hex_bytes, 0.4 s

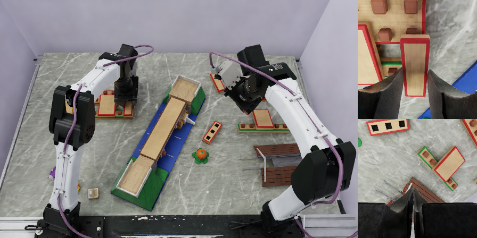R 223 772 518, -15 92 36, 65 -18 73, 0. L -162 928 633, 3 97 23, 100 -4 1, 31. Camera 974, 3 85 52, 100 -3 0

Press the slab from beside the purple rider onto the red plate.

800800800800800800FFF8057F88037FF801807FFF
